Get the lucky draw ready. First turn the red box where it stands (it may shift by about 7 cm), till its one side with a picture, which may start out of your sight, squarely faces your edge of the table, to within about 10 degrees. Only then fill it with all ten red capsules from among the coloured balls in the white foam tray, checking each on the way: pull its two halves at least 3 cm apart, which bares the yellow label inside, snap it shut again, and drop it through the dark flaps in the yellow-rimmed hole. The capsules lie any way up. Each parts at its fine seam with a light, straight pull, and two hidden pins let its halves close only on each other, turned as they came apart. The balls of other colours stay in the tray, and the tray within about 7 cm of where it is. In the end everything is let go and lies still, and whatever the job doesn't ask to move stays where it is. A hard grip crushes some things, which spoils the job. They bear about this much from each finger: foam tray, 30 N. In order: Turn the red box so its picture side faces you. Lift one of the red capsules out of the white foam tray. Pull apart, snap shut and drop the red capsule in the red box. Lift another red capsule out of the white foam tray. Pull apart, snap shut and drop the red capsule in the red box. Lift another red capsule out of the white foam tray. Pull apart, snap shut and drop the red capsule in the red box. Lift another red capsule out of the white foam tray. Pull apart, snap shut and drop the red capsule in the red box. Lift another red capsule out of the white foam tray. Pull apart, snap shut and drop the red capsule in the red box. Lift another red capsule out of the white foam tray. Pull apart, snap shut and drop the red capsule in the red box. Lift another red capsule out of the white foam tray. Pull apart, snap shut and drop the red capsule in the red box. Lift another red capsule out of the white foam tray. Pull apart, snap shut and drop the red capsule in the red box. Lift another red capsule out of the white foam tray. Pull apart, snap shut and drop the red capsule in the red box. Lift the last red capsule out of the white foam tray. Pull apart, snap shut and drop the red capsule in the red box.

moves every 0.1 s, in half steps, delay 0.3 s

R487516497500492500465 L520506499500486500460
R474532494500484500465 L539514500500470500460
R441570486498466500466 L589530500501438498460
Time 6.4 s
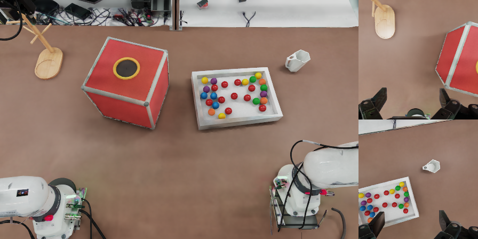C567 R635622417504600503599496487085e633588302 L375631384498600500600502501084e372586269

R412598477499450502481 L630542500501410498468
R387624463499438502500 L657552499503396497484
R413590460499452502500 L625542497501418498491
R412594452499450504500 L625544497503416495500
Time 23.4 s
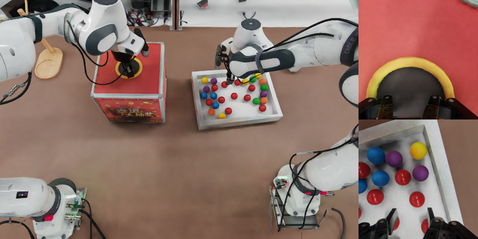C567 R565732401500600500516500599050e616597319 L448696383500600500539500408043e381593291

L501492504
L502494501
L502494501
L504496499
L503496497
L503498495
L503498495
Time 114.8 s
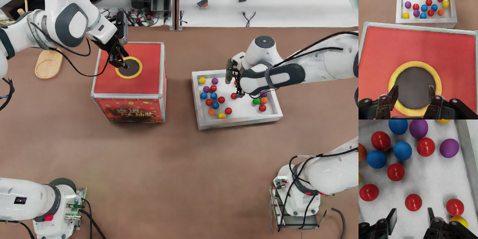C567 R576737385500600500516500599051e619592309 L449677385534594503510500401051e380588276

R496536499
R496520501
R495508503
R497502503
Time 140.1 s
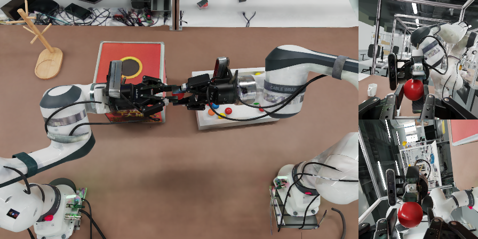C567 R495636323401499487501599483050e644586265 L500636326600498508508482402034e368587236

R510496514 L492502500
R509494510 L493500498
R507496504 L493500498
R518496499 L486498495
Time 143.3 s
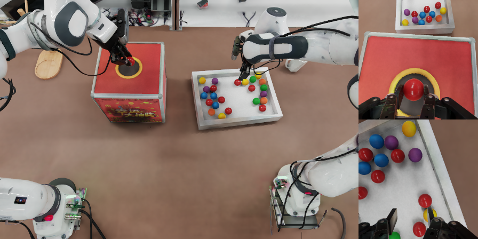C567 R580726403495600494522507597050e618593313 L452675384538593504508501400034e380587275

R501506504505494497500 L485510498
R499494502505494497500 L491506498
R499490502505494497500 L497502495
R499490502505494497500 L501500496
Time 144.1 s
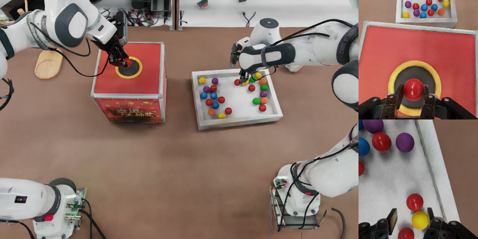C567 R583736406499600498517502598050e614597319 L449677384534594503510500401034e379588276

R499494490 L500496502
R501496489 L500496502
R502496493
R503498495
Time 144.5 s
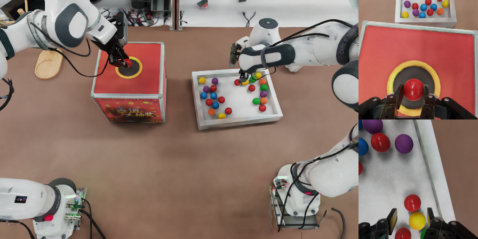C567 R583736407500600500515500599050e614597318 L449677384534594503510499401034e379588276

hold
hold
hold
hold
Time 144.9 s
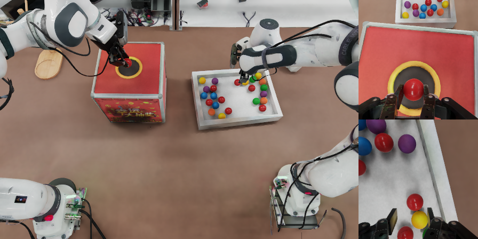C567 R583735406500600500515500599050e615596317 L449677384534594503510500401034e379588276

hold
hold
hold
hold
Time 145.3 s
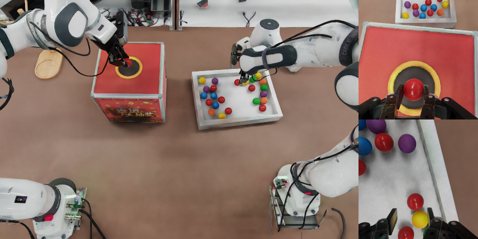C567 R583735406500600500516500599050e615596317 L449677384534594503510500401034e379588276

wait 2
R499510502 L500500500500500500518
R499520504 L500500500500500500518
R497538505 L500500500500500500518
R497556505 L500500500500500500511
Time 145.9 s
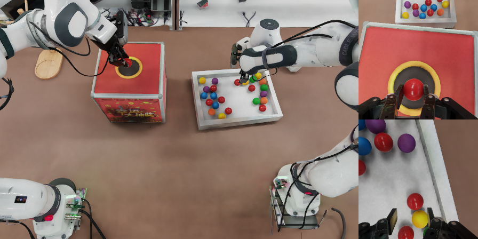C567 R583735406500600500516500599050e615596317 L449677384534594503510500401034e379588276

R497566505
R495570505
R493560504
R491546504
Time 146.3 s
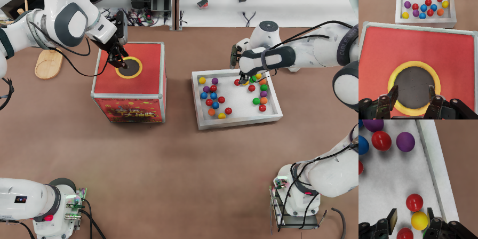C567 R583738406500600501516499599050e614597319 L449677384534594503510500401051e379588276

R489530505
R487518507
R487512507
R487510507
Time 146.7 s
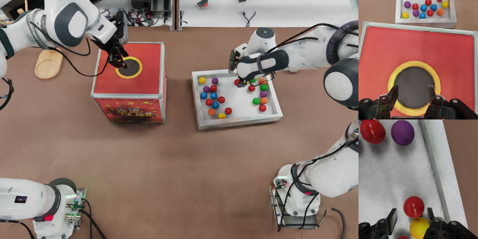C567 R584745406501600501516499599050e612600322 L449677384534594503510500401051e379588276

R487510507
R487510507
R487510507
R491510506
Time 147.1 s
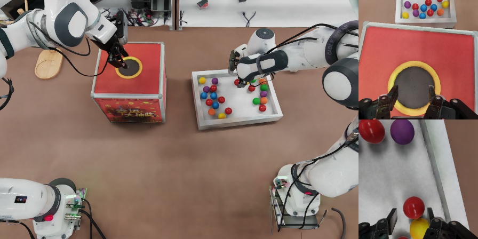C567 R584746406501600501516499599050e612600323 L449677384534594503510500401051e379588276

R495508505
R499506504
hold
hold
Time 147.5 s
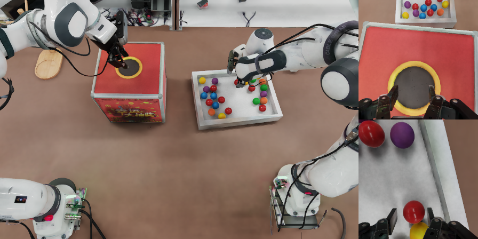C567 R583747406500600501516499599050e611601324 L449677384534594503510500401051e379588276

R502496500
R501496498
R501496498
R501496496
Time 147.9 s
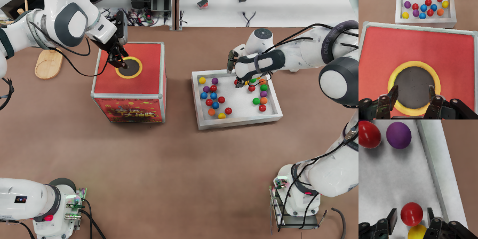C567 R583748407500600500517500599050e611602325 L449677384534594503510500401051e379588276

R501496496
R501496496
R501496496
R501496498
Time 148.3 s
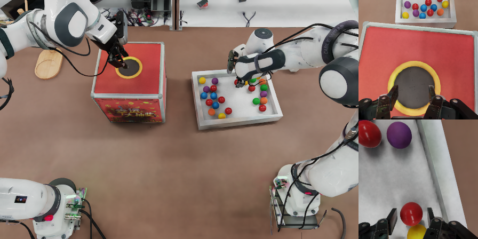C567 R583748407500600500516500599050e611602325 L449677384534594503510500401051e379588276

R501496498498500500460
R501496498498500500460
R501496498498500500460
R501496496500500500465
R501496496500500498465
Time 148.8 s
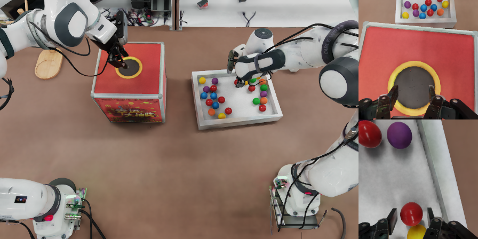C567 R583748407500600500516500599043e611602325 L449677384534594503510500401051e379588276

R499496496500500498465
R501480496 L500486500
R501464498 L500472500
R497426495500500500490 L501440498501500498500
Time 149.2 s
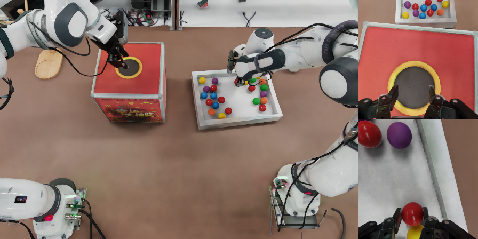C567 R583748407500600500516500599036e612602324 L449677384534594503510500401051e379588276

R494394493 L501416496
R475372473502498508490 L506408476502498493500
R456362456503496514490 L510410456503498489500
R429366425503494522490 L519430427503498481500
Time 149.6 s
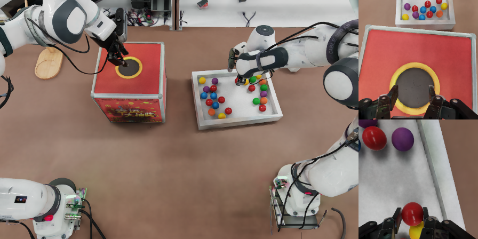C567 R582742406499600499516501599036e613599321 L449673385534594503510499400051e379587275

R412376398501492529490 L526448407502498475500
R404384384502492532490 L527466394503500472500
R403388380503492534490 L525476386505500472500
R404388382503492534490 L523478389507500471500
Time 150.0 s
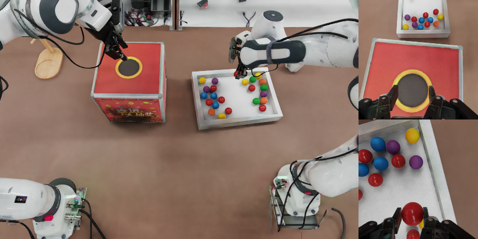C567 R573722402491600500514502599036e619592309 L452661381539592503510499401051e379586270

R404388382503492534490 L522478393511498470500
R403386386503492534490 L521478398511496468500
R402386389503492534490 L520478400511496468500
R402388389503492534490 L517480405511496470500
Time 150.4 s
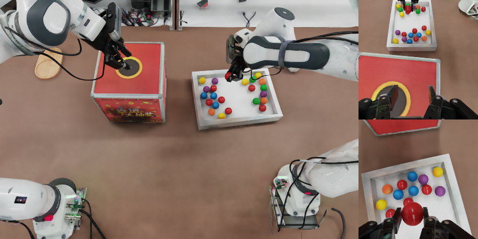C567 R557704385472596499508504600036e625586292 L458656367551586501509496400051e378585257

R402388391503492534490 L515482412512496472500
R403388393503494534490 L511484421510494475500
R403388393503494534490 L508486428511494477500
R403388395503494534490 L508488434511494477500
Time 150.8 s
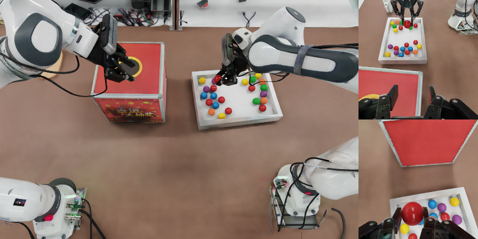C567 R539685369455589498502504600036e633585278 L463652353563578502508496400051e375586243

R402388397503494536490 L508488436511494477500
R401390401503496536490 L508488436509494477500
R400390406503496536490 L507486436509494477500
R401392410503496534490 L509488438509494477500
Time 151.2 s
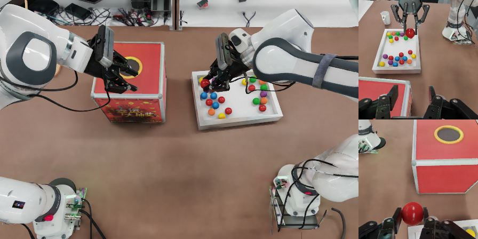C567 R523667352440580495496503600036e640585269 L467650343570571503508497400051e372588233

R400390414501496535490 L509490440509494477500
R413406435501498529490 L529512451510494481500
R429424454500500525490 L549532465509494485500
R454454483500502516490 L579562484508494490500
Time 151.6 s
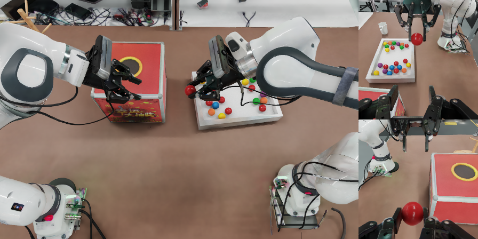C567 R507650335426567492491501600036e645587264 L471647333577564503507496400051e368590226

R473476501501504510490 L603586501507494494500
R485488512499504504490 L620602517505494497500
R487494516499504502490 L627610528
R487494516 L609592532
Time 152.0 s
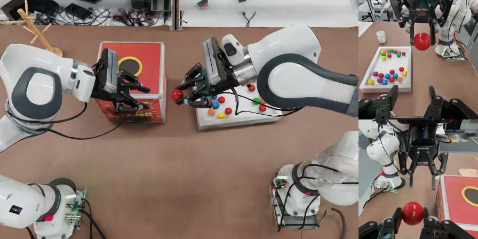C567 R498639325420559490488500599036e647587264 L480650327581558505508498400051e367591225

R487494516 L587572534
R487496516 L553542530
R489496515 L525522525502494500500
R489500513 L506508517504494499500
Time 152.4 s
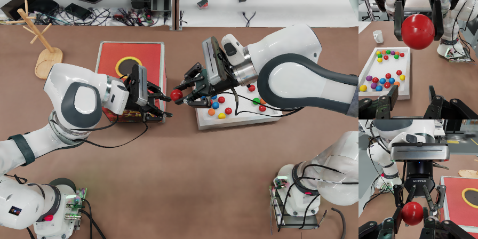C567 R498639325419558491488499599036e647587264 L496664327581558506508499400051e374587237

R490502509 L497504511506494499500
R491504504 L492504508506494500500
R494502501 L492506508506494500500
L491508504504494501500
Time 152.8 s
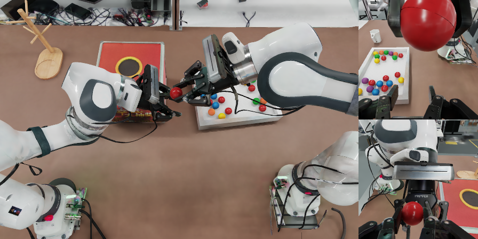C567 R497638326419558492489499599036e647587265 L502667329582557504507497400051e378586246

L492508500
L493508498
L493504498
L496500499
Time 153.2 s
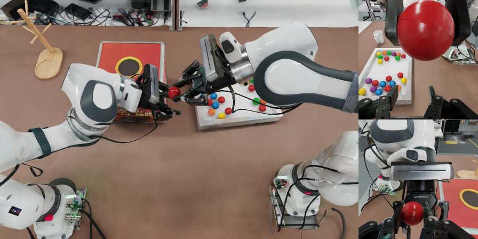C567 R496638327419558491489500599036e646586266 L502667331582557507509499400051e378586246

L498498499
L498496499
L498496499
L498496499
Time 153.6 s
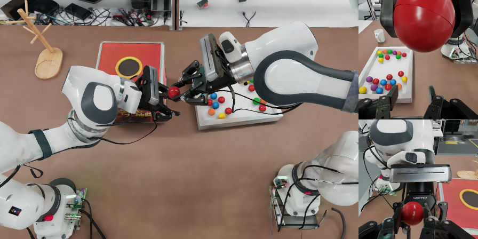C567 R496638327419557491489500599036e646586266 L502668330581558508510500401051e378586246

L498496499
L498496499
L498498499
hold
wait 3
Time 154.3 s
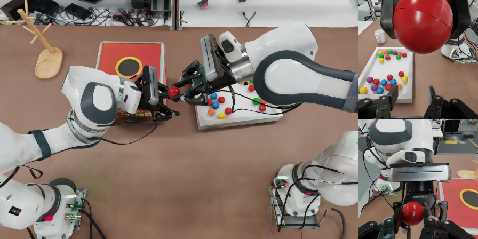C567 R496638327419557491490500599036e646586266 L501668330581558508510500401051e378586246

hold
hold
R502504500
R502504500
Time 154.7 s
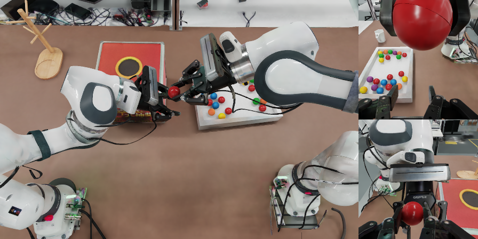C567 R496638327418557492490500599036e646586266 L501668330581558508510500401051e378586246

R502506500
R502506500498498507490 L493488489488496493500
R502504500497496513490 L487478481476492487500
R502504500493488531490 L467454459449484478500
R502504501493482545490 L450430441426476469500
R503506503490478556490 L435412432408470462500
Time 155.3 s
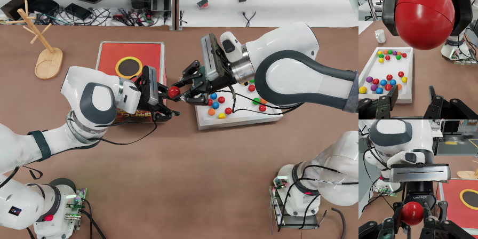C567 R496638327418556491490501599036e646587266 L501667330582556508511498401051e377586245

R501506506488476559490 L428404428398468456500
R498506507489476563490 L429406450394466455500
R490508511489476563490 L435414473391466453500
R485512512489478563490 L449422503392466455500
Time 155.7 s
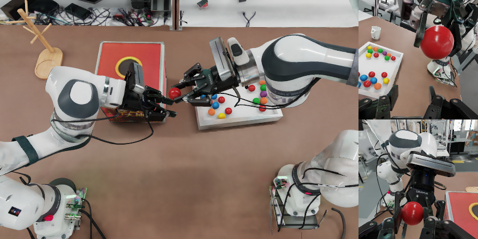C567 R497637325408535480481505598036e648586271 L496658323590543499519459411051e372587237

R482516517489480561490 L462430522392468455500
R478520520491484554490 L487446530401472459500
R476522520494486549490 L508460533410476463500
R476522519496492534490 L533478525436484475500
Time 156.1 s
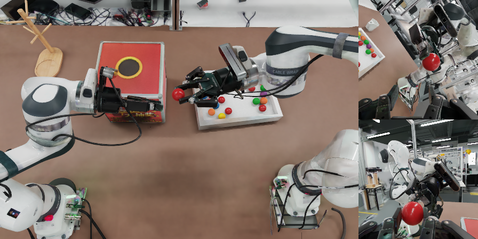C567 R499635324406500466466506594036e645585278 L488644320598518500516414451051e363590228

R474518519500496523490 L548494519455492485500
R474512519503500514490 L556508519474498494500
R476504519506502509490 L563516521484500500500
R480502519507504504490 L560516524491500504500
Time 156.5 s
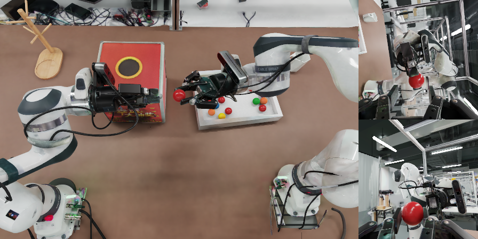C567 R499637324412476459457504590036e634585286 L487636324600500509501400491051e361590228

R482504519507504504490 L555516523493500506500
R482506519507504502490 L543516522495498505500
R484510517505504503490 L532516519497498505500
R485512512 L525516516497498505500
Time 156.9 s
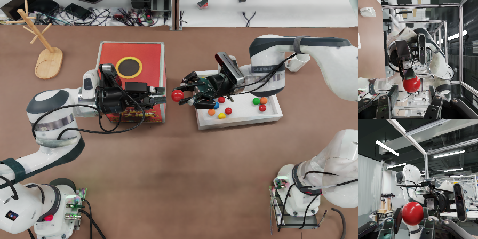C567 R498637324414473458455502589036e630585288 L492635324600497510498400498051e362589232

R489510507 L522516515500500506500
R494506501 L520516514500500506500
R500498500 L520516514500500506500
R504494499 L519516512
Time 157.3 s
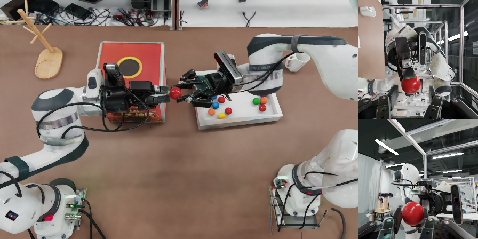C567 R496638326413473459457500590036e628585289 L494635325599497510497400500051e364588234

R506494499 L515512511
R506494499 L510508506
R506496499 L503504503
R506496499
